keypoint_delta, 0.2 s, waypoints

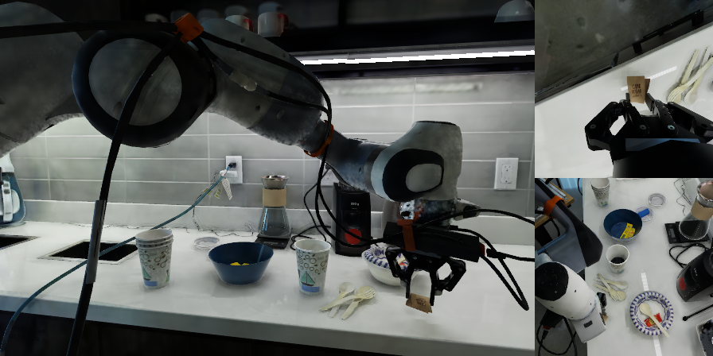R 312 296 528, 6 99 14, -84 -3 55, 39. Camera 347, 0 10 99, 100 0 0

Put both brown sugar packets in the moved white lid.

R502500501470499522534501479
